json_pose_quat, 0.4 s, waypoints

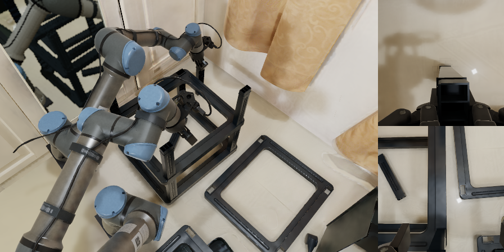R 327 -237 603, 35 2 -94, 0 -100 -2, 88. L 829 220 233, 21 0 -98, 0 -100 0, 27. Camera -25 -670 1494, 36 41 -84, 76 -65 0
{"right": {"position": [0.327, -0.237, 0.603], "rotation": [0.012, -0.984, 0.000, -0.180], "gripper": 0.088}, "left": {"position": [0.829, 0.220, 0.233], "rotation": [0.001, -0.995, 0.000, -0.103], "gripper": 0.027}}

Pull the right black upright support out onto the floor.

{"right": {"position": [0.260, -0.213, 0.515], "rotation": [-0.001, -0.995, -0.001, -0.104]}, "left": {"rotation": [0.002, -0.995, 0.000, -0.104], "gripper": 0.000}}
